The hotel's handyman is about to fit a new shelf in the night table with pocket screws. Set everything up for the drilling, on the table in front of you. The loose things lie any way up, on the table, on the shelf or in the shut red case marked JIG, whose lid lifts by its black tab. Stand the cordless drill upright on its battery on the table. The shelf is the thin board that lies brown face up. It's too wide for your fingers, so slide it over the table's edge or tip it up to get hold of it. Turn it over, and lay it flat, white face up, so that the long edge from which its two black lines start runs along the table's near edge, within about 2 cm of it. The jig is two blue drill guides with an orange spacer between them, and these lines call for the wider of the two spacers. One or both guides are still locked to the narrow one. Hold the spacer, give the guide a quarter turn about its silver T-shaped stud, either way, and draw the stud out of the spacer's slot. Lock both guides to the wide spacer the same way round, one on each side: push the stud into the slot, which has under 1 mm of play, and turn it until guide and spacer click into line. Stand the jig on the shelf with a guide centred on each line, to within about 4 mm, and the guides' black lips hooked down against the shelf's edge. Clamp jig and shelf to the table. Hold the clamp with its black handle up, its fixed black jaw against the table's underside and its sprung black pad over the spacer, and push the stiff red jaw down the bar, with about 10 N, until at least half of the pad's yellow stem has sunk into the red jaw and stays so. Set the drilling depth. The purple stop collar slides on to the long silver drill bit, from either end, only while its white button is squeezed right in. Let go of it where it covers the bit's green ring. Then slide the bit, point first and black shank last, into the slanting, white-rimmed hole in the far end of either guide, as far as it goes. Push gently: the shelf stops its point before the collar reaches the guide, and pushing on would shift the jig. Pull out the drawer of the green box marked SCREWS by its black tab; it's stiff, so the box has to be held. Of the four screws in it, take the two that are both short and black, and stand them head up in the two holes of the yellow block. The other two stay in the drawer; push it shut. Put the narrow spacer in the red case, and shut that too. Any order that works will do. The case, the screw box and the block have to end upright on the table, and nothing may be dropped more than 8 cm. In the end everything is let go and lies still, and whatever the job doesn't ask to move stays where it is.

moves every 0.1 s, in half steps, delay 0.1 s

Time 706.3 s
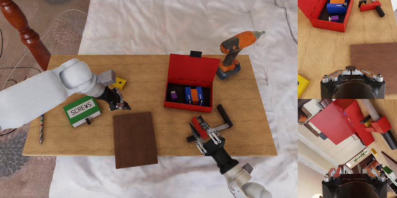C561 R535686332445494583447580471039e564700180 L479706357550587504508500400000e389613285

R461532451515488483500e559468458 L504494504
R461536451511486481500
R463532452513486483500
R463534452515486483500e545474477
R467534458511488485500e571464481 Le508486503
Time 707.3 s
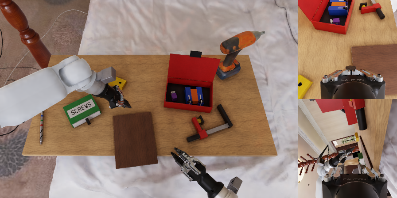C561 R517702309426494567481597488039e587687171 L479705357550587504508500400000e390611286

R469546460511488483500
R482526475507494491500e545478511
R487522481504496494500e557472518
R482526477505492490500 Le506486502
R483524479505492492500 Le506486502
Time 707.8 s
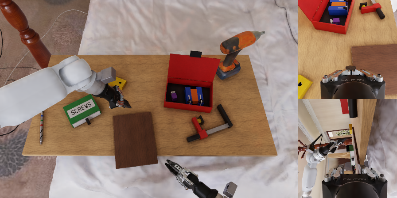C561 R512711302421497561492599494039e596682173 L480705357550586504508500400000e390610286

R489518485506496494500e542480521
R491514489504496494500e552474529
R489514487502494494500
R493510490
R493512490504498496500e534482524
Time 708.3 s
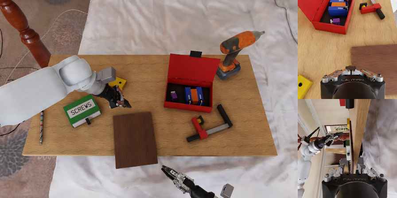C561 R510714299419499558496600497039e602679176 L479705357550587504508500400000e391609286

R493512492504498496500e542478529
R493510490502496496500
R496504494
hold
hold
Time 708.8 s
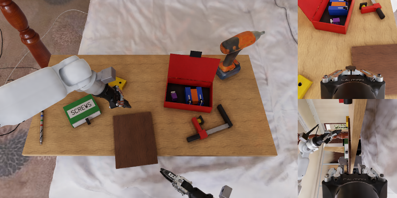C561 R509716297418500557499600499039e607677181 L479705357550587504508500400000e390609285

hold
R497498516 L470496498500500500540
R494496534 L440492498500500500540
R493494541e507512542 L428492501500498500537
R486496529e511508539 L430494501500498498517
R479502517 L426494499500498498506
R477502514 L426494501
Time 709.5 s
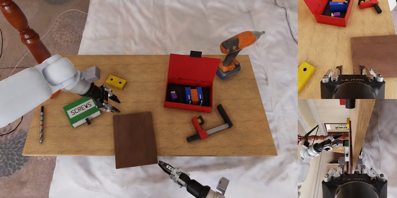C561 R506716304418500557499600499039e607680187 L464703357551586504508500400045e383608279

R477500518 L430492501502496496500e464518464
R477498518e500510526 L428492501502496494500e461522463
R479498515e504508528 L430496499500494494500
R485500509 L432496501500494494500
R489502509 L428494499500494494500
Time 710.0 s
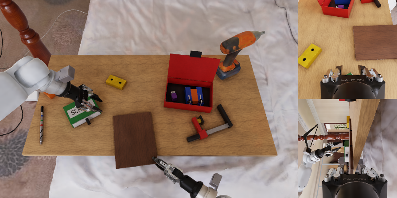C561 R501715308418500557499600499039e606682191 L447701356555583506510500401045e375611271

R491500509 L428494501502494494500
R494500504 L428494499501494492500
Re511494513 L426494499501492492500
Re513492513 L428496501499492492500e478526467
R502500500500498500462 L460500499500496496500e487522483
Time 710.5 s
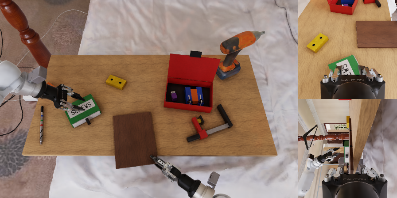C561 R499715309418500557499600499039e606683193 L430699356560579509515500401045e370613264

R502500500500498500462 L486500501
R502500502500500500475
R500500502500500500494
R500500502500500500494
R500500500500500500494
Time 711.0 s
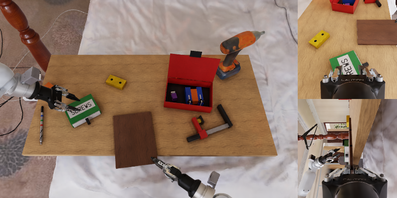C561 R499715309418499557499600499008e607682193 L428699356560579510516500401045e369615262

R502470500502500498493
R502440500504502498493
R502442500
R504438498514502495493
R512432499519504487493
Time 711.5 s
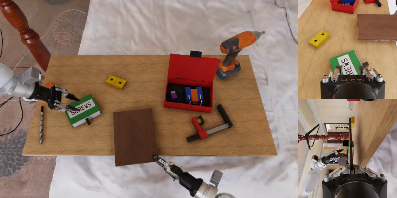C561 R501707309419501558503600503008e611678192 L428699356560579510516500401045e369615262

R512426497521504487493
R512424497523504486493
R512424497523506484493
R510426497521506487493e515474483
R510426493521504487494e513474483
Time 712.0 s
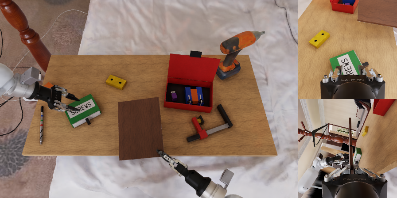C561 R505690310422501563518596520008e617670190 L428699356560579510516500401045e369615262

R514424497523506484494
R512428497521504487494
R504456496536500472493
R500484498553500454493
R496492498557500454493
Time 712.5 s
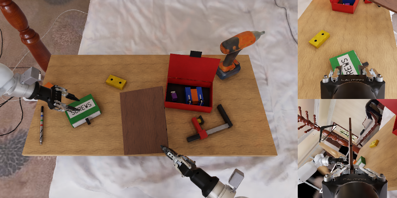C561 R509679310425501566542578547008e620664189 L428699356560579510516500401045e369615262

R494492494555498454493e502498504
R496494496555498452493
R500492500557500452493
R498492498555498454493
R496494498555498454493
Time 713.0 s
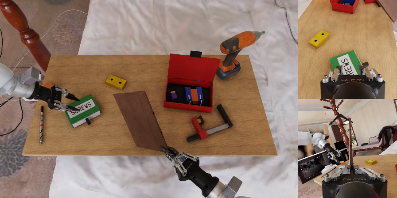C561 R508677310424501565564519574008e622662190 L428699356560579510516500401045e369615262

R498494500557500452493
R498496500555500452493
R498494498555498452493
R498492498555498454493e496506494
R498492498557500454494e491510493
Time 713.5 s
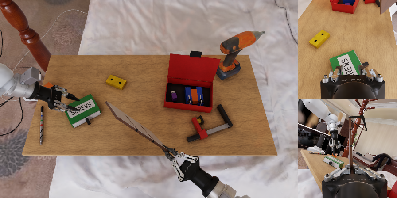C561 R508677309424503565555450567008e623660192 L428699356560579510516500401045e369615262

R500492502557502454494
R498492500555500454493
R498494500555500454494
R506522500540502465493
R514552501525506478493
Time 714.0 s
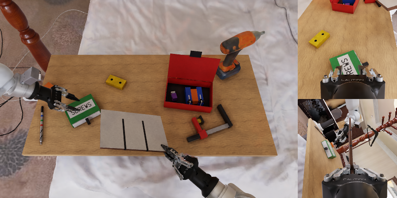C561 R508677309425501566525408530008e622662190 L428699356560579510516500401045e369615262

R516560501515506485493e481522479
R516562501515508485493
R518562503519508483493
R516558501515506487493
R516560501515506485493
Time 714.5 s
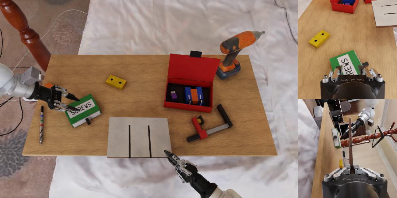C561 R512693308429502571511402514008e618666186 L428699356560579510516500401045e369615262

R516560503517508485493
R516556501513508487493
R510532501508504493493
R504524502504502498493
R500524502
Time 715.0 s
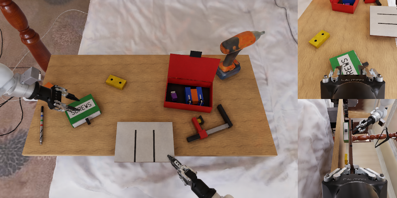C561 R515705308432501574502400503008e615670185 L428699356560579510516500401045e369615262

R500524500502502498493
R500518500
R500512502
R498510502504500500493
R498510502
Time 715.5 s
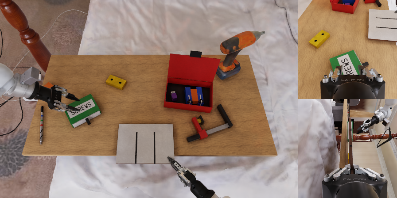C561 R515711308433502574500400502008e613672185 L428699356560579510516500401045e369615262

R498508502
R498506502
R498506500
R498504500500500500528
R498500500500500500528
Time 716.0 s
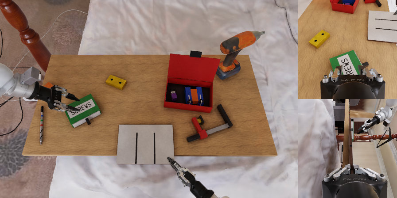C561 R515713308433501574500400502012e612674185 L428699356560579510516500401045e369615262

R498498500500500500521
R498498500500500500506
hold
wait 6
R521500479
R541500457
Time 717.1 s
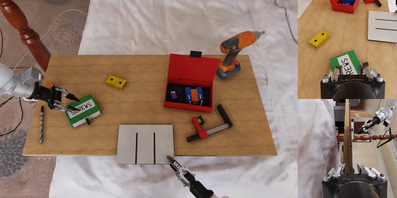C561 R516712307433500574501400501034e613671184 L428699356560579510516500401045e369615262

R541506457
R541492461492502507500
R547478461485504515500
R540470467477504520500
R528464476474506524500
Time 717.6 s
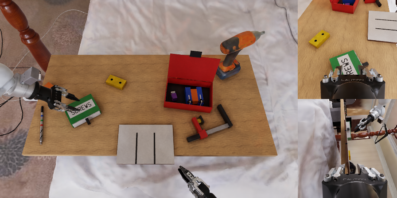C561 R528709297435502576511401512034e620658181 L428699356560579510516500401045e369615262

R521460483476506524500
R517464483476504524500
R513468487476504526500
R507470489474506526500
R500474494474506524500
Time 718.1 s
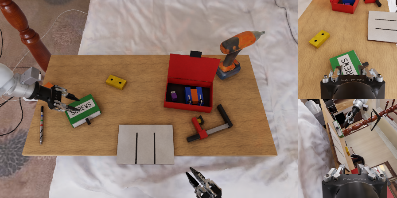C561 R533700295440506580535412533034e626644181 L428699356560579510516500401045e369615262

R494474496476506524500e508472501
R490476499476506526500e504482498
R486476501476506526500
R482478503478506526500
R480478505478508526500
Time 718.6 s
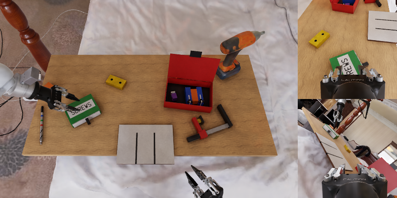C561 R531695296443511581556433548034e628638182 L428699356560579510516500401045e369615262

R476480508476508526500
R473480510476508526500
R467482512476510524500
R463484515476510524500
R453482519476510526500
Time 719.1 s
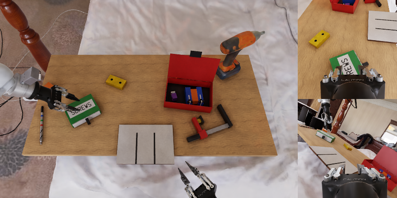C561 R525693299447519583573461555034e625646180 L428699356560579510516500401045e369615262

R447484524476512524500
R438482526477512522500
R434484529479510521500
R446486526485506517500
R446492526489506511500
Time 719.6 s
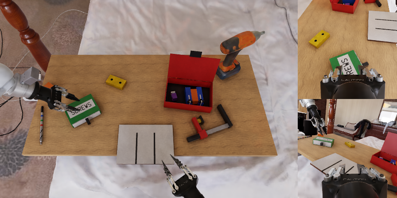C561 R511692305451528583583486554034e612669179 L428699356560579510516500401045e369615262

R440500528486506507500
R432498531487504509500
R459498521492502507500
R459504521494502504500
R446514528490504501500
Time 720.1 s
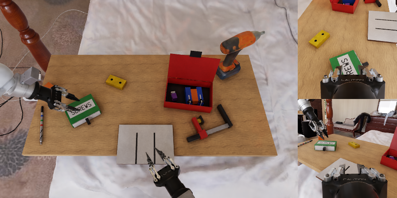C561 R498692311453534581586496551034e596689188 L428699356560579510516500401045e369615262

R432510533490504503500
R459502521e465532550
R461508519494500500500e514510595
R448514526494500496500
R434514533496498494500
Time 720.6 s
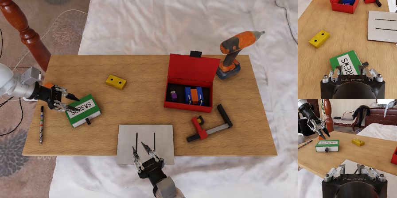C561 R485694317455539580587501549034e587698205 L428699356560579510516500401045e369615262

R457510519e507494602
R459510521498498498500e489498577
R448518528496498496500
R436518532494498496500
R463514521e480494563
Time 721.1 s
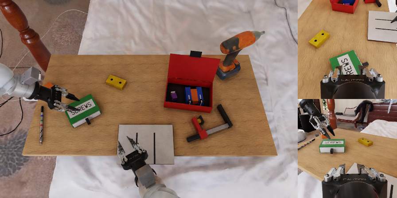C561 R471698323454544577586502550034e582699228 L428699356560579510516500401045e369615262

R463514523
R450522527498500496500
R438524530494500496500e450496563
R463516521e482484561
R464512525
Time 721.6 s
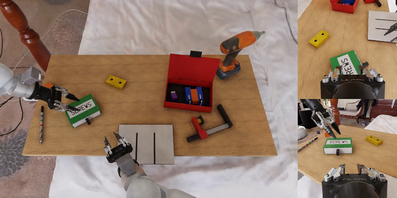C561 R460701329454547576586502551034e572698242 L428699356560579510516500401045e369615262

R450522527498498498500
R444526528496498496500e460484555
R465518522e482476555
R471512520
R471514516498500498500
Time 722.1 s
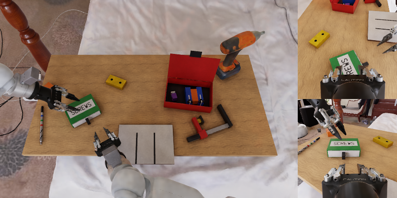C561 R449705335454549575586501552034e566694254 L428699356560579510516500401045e369615262

R471514514e487478541
R479512513e497470550
R485508515502498496500
R487508509
R488508507
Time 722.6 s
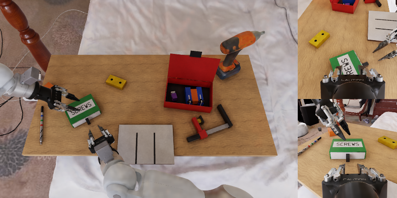C561 R443707337454550574585501552034e563690262 L428699356560579510516500401045e369615262

R488510507e501468542
R488508507e503458552
R493502513
R499508508
R498506502e499492510 Le504492504
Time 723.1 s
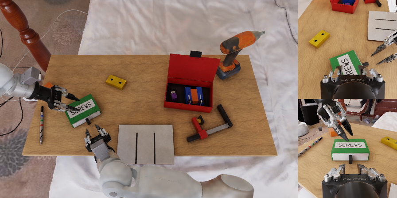C561 R440708339454550573585501553034e562685268 L428699356560579510516500401045e369615262

Re501492510 Le504492504
hold
R504504502 L504500502
R504504502
R502502502
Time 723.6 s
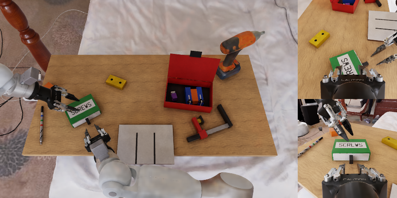C561 R440708338454550573585501553034e562684269 L428699356560579510516500401045e369615262

hold
hold
hold
hold
R493504515 L500524500
R484508527 L500550498
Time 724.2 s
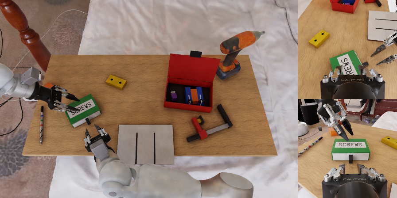C561 R440709340454550573585501553034e562683270 L428699357561579511516501401045e369615263

R478508534e482474531 L498548494
R478508534e482470535 L496526496
R486506527 L498512500
R489506515 L500514498
R492504505500500500466 L500512498
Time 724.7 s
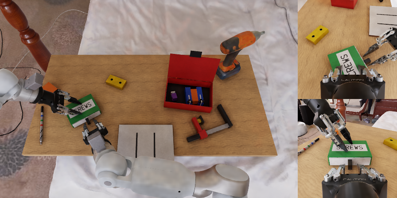C561 R436711347455550574585501552034e559679275 L428706357561579511516501401045e369616264

R494498500500500500466e497490508 L498510496
R496498498500498500478e501492508 L498510496
R498498500500498500489 L498510496
R498498500500500500489 L498510496
R498498500500500500489 L496510494
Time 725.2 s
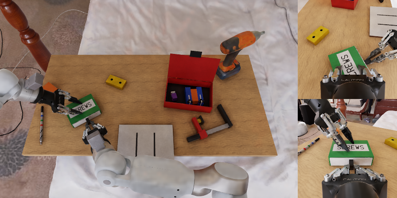C561 R436712346454550573585501553012e559679275 L428706357561578511516501401046e370617264

R504498494 L496510494
R507498485 L498510494
R518498469 L498510494
R525498458e530500494 L496510496
R527498452e534498494 L496510496
R527498452 L496510496
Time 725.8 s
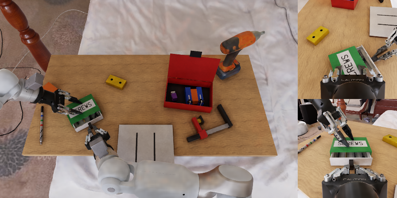C561 R440712339454550573585501552012e563680274 L428706357561578511516501401046e370617264

R527498452 L496510496
R527498452 L496510494
R520498465 L496510494
R512498477 L496510496
R505500490 L496510496
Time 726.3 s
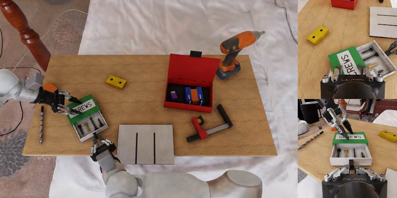C561 R446712330454551573585501553012e569681271 L428706357561578511516501401046e370617264

R502498496 L496510496
R500498496500500500519 L496508496
R500498496500500500519 L496508496
R500500496500500500516 L494510496
R500500496500500500505 L494510496
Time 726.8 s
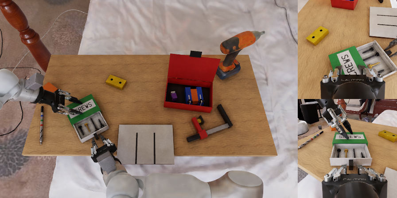C561 R446711330454550573585501552029e569681271 L428706357561578511516501401046e370617264

L496508496
L496508496
L494510496
R509484485 L492482497
R518468471 L490456495
R520462463 L490434499
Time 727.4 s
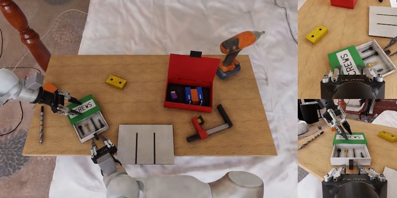C561 R448708327455550574585500552030e570681270 L427704355560579509516499401046e369616263

R520460465 L492426505
R513474479 L496454504e493502488
R504490494 L498480504e496508494
L502496500
L500496500
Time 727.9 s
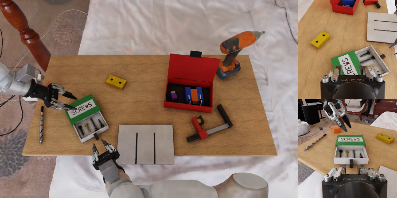C561 R450703322454550573585501553030e574680269 L426695356560579510516500401046e368614261

L500496500
L500496500
L500496500
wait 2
R523496516500490502500 L506490496500510502470
R546494535498482504500 L511482489500522506470
R561488548500484502500 L514478495503524508480
R557486542502484504500 L514482495503524508495
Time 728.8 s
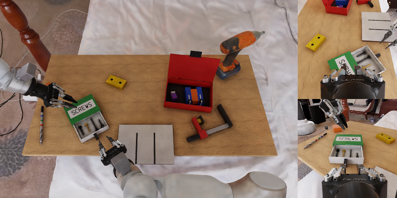C561 R457703327446550567579503561030e586673268 L428692353559581503504500400017e370613263

R557486542502482504500 L511488491503524508500
R557488544502484504500 L510492493502522506500
R557486546504484504500 L507496491503524508500
R561490548502484504500 L507498491503526510500
R560490550502486504500 L509498491503524508500
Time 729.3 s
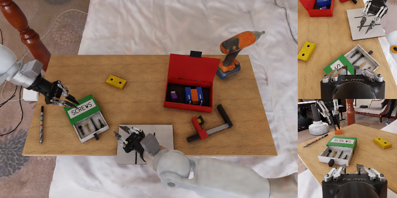C561 R470701336432547556566507574030e606659264 L430690350553585491482501402017e374610269

R560490550504484502500 L505502492503522508500
R561492548504482502500 L503504490503524508500e524474522
R561492550504486502500 L505502490501524508500e526470524
R561494550504486502500 L499504490501524510500
R561494548506482502500 L499506490501524510500
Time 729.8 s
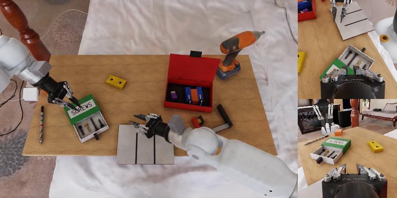C561 R483698345422543545552507585030e615649260 L432691347544588482461501408017e379606274

R561496550506484500500 L499506492501522508500
R561498548504484498500 L499508492501524508500
R561496548504482498500e499492508 L497512490501526510500e530470522
R561496550504484498500e495498510 L499514490501524510500e531464520
R558492550504484500500 L493510490501522510500
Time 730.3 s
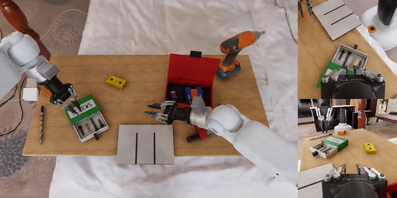C561 R498697355415543531537504593030e616645260 L431693344532591474441497419017e384603279

R551492545504484498500 L493512490501522508500
R549494545504488498500 L495512492501520508500
R536496532504490498500 L500510494500514506500e525476514
R519502517 L495518490499522508500e533474520
R504502506 L487520491499528514500
